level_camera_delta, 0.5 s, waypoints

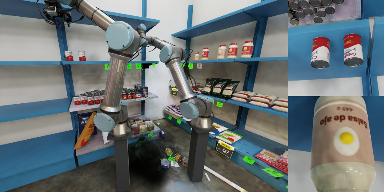R -208 -182 1439, -65 46 60, -68 0 -73, 69. L -545 -257 908, -25 53 81, -96 0 -29, 66. Camera 794, 0 26 97, 100 1 0

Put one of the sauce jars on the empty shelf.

R497509502500500500470 L500500500500500500501
